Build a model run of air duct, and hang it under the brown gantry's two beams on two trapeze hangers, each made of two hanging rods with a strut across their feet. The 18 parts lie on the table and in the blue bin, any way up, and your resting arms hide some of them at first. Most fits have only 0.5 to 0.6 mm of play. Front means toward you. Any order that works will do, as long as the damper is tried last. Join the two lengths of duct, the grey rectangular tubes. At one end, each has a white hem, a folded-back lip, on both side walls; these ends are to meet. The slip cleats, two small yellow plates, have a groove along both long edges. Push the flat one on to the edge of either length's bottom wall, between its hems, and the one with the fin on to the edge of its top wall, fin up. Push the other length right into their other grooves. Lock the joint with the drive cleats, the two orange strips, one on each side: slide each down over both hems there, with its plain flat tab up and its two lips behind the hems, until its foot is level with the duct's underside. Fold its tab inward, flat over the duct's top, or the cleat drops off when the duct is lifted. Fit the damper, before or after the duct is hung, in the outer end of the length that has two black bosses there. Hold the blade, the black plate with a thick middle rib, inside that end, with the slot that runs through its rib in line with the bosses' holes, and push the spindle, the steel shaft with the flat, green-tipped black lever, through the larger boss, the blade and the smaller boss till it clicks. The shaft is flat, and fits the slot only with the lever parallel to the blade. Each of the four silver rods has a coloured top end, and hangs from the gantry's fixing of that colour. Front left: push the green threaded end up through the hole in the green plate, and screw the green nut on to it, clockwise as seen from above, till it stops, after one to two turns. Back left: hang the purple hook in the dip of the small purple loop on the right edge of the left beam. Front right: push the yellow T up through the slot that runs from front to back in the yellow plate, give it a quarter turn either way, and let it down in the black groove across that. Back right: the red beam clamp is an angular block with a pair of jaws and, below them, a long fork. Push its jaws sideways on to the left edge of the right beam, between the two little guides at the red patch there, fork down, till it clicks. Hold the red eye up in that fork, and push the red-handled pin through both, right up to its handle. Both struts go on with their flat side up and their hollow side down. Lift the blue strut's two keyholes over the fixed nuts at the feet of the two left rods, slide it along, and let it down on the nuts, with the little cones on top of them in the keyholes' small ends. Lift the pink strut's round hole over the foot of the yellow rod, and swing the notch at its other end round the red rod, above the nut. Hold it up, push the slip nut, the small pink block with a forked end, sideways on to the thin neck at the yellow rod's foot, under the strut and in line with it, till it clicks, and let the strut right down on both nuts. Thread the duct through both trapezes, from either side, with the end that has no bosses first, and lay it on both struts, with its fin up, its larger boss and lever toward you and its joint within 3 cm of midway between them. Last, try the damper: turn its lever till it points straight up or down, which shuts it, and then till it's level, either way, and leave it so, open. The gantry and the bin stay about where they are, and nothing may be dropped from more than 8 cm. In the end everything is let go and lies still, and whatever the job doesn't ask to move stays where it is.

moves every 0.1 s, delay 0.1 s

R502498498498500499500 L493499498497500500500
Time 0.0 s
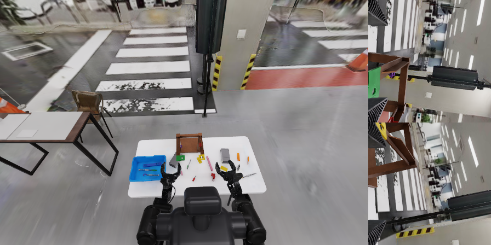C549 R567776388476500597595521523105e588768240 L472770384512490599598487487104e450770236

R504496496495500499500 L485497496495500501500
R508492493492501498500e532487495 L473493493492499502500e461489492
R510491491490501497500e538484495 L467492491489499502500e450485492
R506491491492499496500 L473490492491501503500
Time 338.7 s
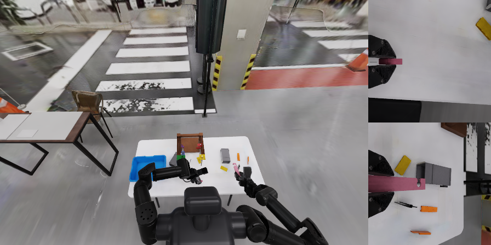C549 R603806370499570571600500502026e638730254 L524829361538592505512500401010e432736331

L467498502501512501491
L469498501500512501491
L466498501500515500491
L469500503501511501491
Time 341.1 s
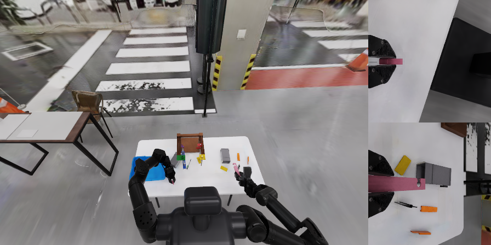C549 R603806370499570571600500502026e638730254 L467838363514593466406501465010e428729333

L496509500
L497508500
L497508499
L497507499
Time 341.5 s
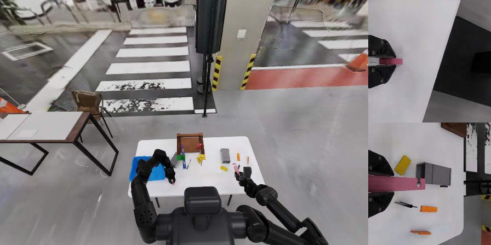C549 R603806370499570571600500502026e638730254 L467841363513593466406501466010e431732333

L497506499e507509498
L497506500
L498504500
L499502500
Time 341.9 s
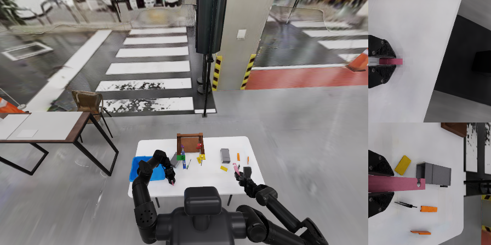C549 R603806370499570571600500502026e638730254 L466844363513593466406501466010e433734333

L499500500
hold
L498500500
L498500500
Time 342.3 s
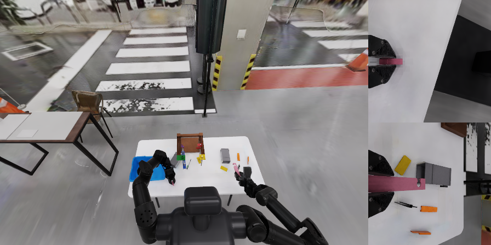C549 R603806370499570571600500502026e638730254 L466844363513593466406501466010e433734333

L498500500
Le504502500
Le504502501
Le504502501
Le504502500
Le504503500
Le504503500
Le505502500
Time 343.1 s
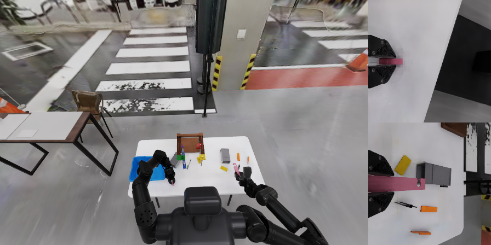C549 R603806370499570571600500502026e638730254 L466843363513593466406500466010e432734333

Le505502501
Le505502501
Le505502501
L501500501500501500514e505502501
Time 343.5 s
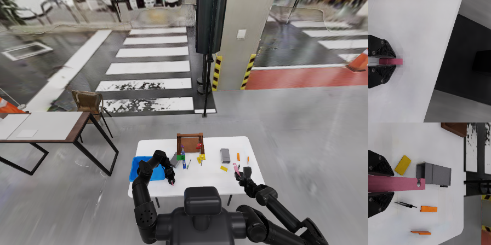C549 R603806370499570571600500502026e638730254 L465844363513593466406500466010e433734333

L501500501500501500512e505502501
L500500500500500500510
hold
hold
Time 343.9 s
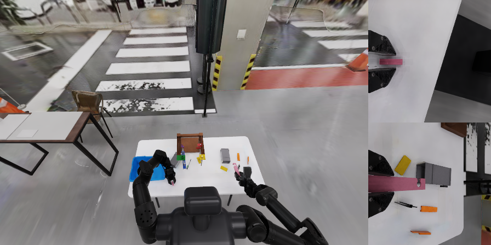C549 R603806370499570571600500502026e638730254 L466844363513593466406500466020e433734333

hold
hold
L500497499
L501493497
L503485492
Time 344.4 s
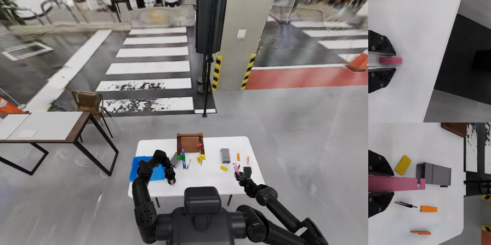C549 R603806370499570571600500502026e638730254 L466843362512593466406500466020e431733333

L505480489
L507481485500496497507
L507485482501492495507
L504491479502488493506
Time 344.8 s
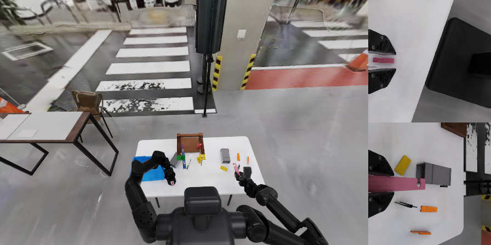C549 R603806370499570571600500502026e638730254 L467836357517593467408503460025e418727328

L505495479502486492500
L504498480502485492500
L504500481502484492500
L503500482503484492500
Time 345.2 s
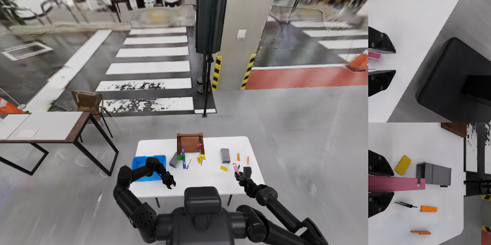C549 R603806370499570571600500502026e638730254 L468835351532592476419513443027e405724319

L504500482503484491500
L504499483502484491500
L503499484502484492500
L503499485502484492500
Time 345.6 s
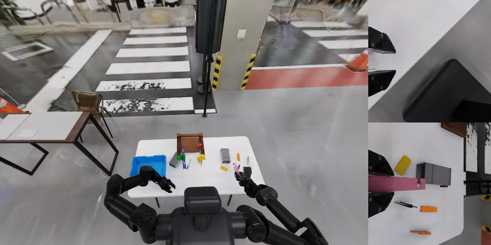C549 R603806370499570571600500502026e638730254 L469835345548587492440526425027e395723305

L503500485502484492500
L502500486502483492500
L502500485502483491500
L502501486501484491500
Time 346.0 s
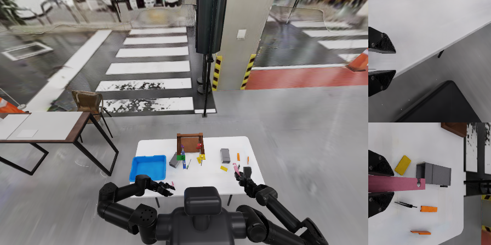C549 R603806370499570571600500502026e638730254 L470835342557582507460535415027e390722296

L502501486501484492500
L502501488502483492500e494502478
L502501487501483492500
L501501490501483492500
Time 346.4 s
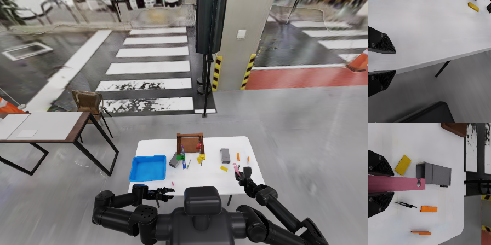C549 R603806370499570571600500502026e638730254 L470835339563574524486541410027e387723288

L502500492502484492500
L501501491502484492500
L501502490501484492500
L501502491501484492500
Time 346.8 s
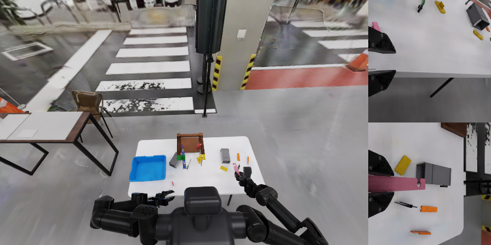C549 R603806370499570571600500502026e638730254 L470834337563564545517546413027e387725284

L503501492502484492500
L502502493502484492500
L501503494501484492500
L501503496501484492500
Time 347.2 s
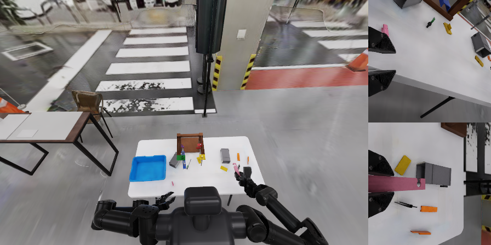C549 R603806370499570571600500502026e638730254 L471834336557555561540546421028e388729283

L502502496502484492500
L501502497502484492500
L501503498501484492500
L501502501502483492500
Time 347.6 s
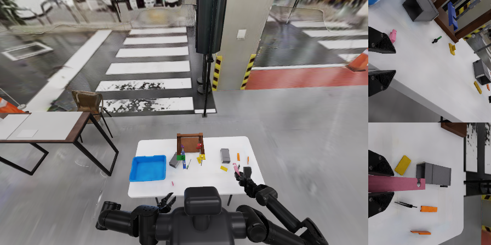C549 R603806370499570571600500502026e638730254 L471834336545546577565542437028e392737282

L501501501502483492500e512523493
L501502501502484492500e513523491
L500502503502483492500
L501502504502483492500
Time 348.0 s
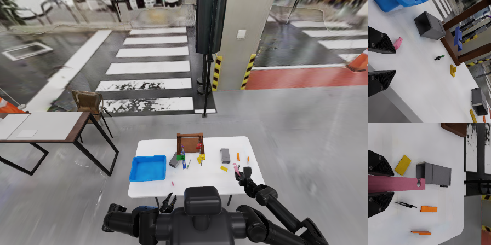C549 R603806370499570571600500502026e638730254 L471834338530538588583535457028e397746281

L501501504502484492500
L501502505502484492500
L500502506503483492500
L501501507503483492500
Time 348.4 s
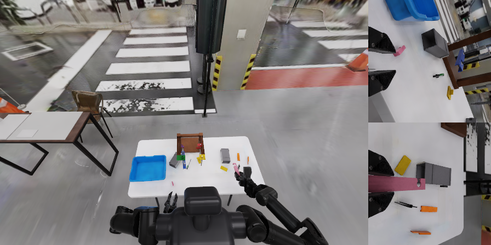C549 R603806370499570571600500502026e638730254 L471834340512531594594526480028e404755279

L500502507502483492500e521521485
L500501509502483492500e521520482
L498501509503483492500
L499501511503483492500
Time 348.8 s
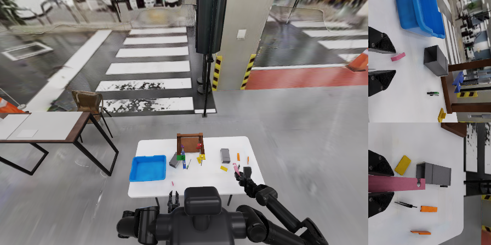C549 R603806370499570571600500502026e638730254 L471834344492527596599515504028e413764274

L499502511502484493500
L500500507501490495500e517511481
L499500505501492497500e513509477
L495502504501491497500
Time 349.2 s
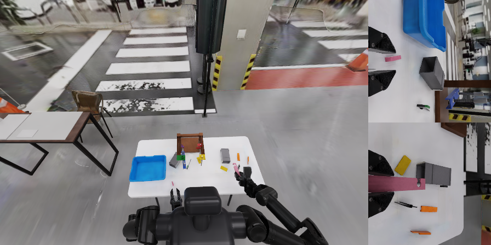C549 R603806370499570571600500502026e638730254 L471834347478526594598507521028e422769271

L500500507501491496500
L498500506501493497500e515507487
L500500506501494497500e515506483
L496503504500493498500
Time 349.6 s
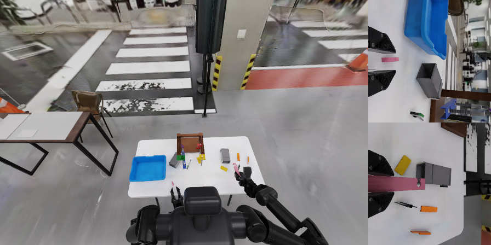C549 R603806370499570571600500502026e638730254 L471834350471526592596502529028e427771267

L499501503501496499500
hold
hold
hold
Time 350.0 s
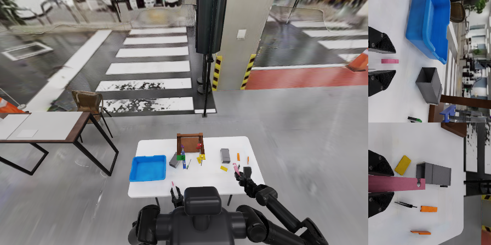C549 R603806370499570571600500502026e638730254 L470835351467525591594500534028e430773265

hold
L499501502
L498503503
L497507507
L496509510e508502492
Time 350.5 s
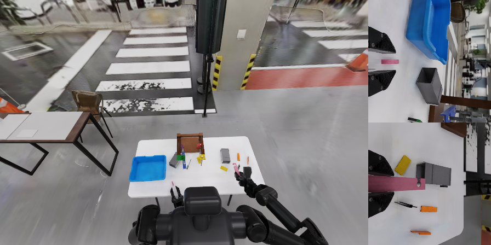C549 R603806370499570571600500502026e638730254 L470836351467525591594500534028e431773265

L496510511e509503490
L494511506499500500500
L495507505
L496505505
